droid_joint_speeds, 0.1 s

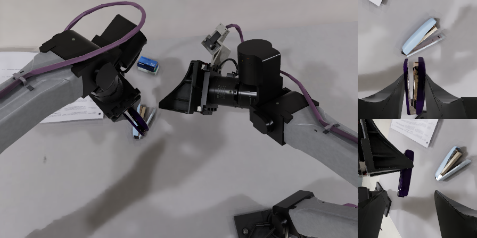R joints 18 73 39 3 -38 39, 277 -89 158, 45 80 -40, 29 -55 -78, 64. L joints -44 111 97 -61 -6 -75, 291 7 118, 26 -9 -96, 50 -84 21, 25. Camera 7 -7 715, 38 -15 -91, -18 -98 8

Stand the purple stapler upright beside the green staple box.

[0.07, -0.69, -0.51, 0.14, 0.17, 0.84, 0.34, 0.00, 0.00, -0.03, 0.03, 0.00, 0.01, 1.00]
